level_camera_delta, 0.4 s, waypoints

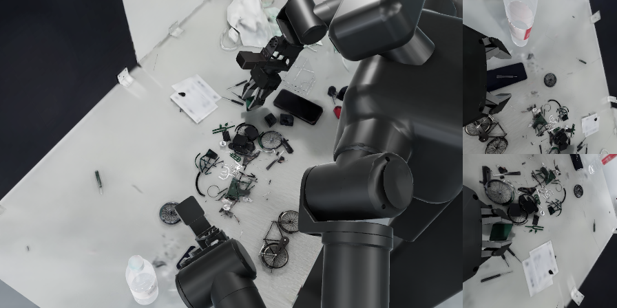R 57 1001 853, -44 87 -22, -43 1 90, 39. L -70 957 352, -27 90 35, 79 0 62, 80. Camera 1071, 0 84 55, 100 0 0

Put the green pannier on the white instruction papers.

R365491578501548501494 L500500500500500500501
